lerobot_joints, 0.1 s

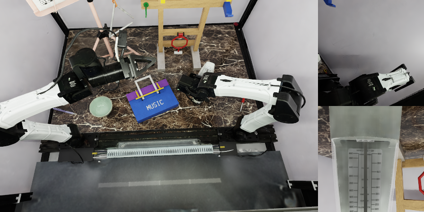R joints 65 85 60 -58 52 -98, 240 -228 149, 72 -30 -63, 39 92 2, 86. L joints -64 69 67 3 9 -56, 158 16 417, 29 -96 1, -53 -15 83, 75. Camera -189 -3 878, 38 -1 -92, -4 -100 -1
{"right_j1.pos": 64.8, "right_j2.pos": 84.6, "right_j3.pos": 59.7, "right_j4.pos": -58.2, "right_j5.pos": 51.6, "right_j6.pos": -97.5, "right_grip.pos": 90, "left_j1.pos": -63.8, "left_j2.pos": 69.3, "left_j3.pos": 66.9, "left_j4.pos": 2.8, "left_j5.pos": 8.8, "left_j6.pos": -56.3, "left_grip.pos": 79}

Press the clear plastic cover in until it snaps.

{"right_j1.pos": 65.2, "right_j2.pos": 82.3, "right_j3.pos": 66.5, "right_j4.pos": -68.0, "right_j5.pos": 45.1, "right_j6.pos": -91.4, "right_grip.pos": 91, "left_j1.pos": -63.8, "left_j2.pos": 69.3, "left_j3.pos": 66.9, "left_j4.pos": 2.8, "left_j5.pos": 8.8, "left_j6.pos": -56.3, "left_grip.pos": 79}
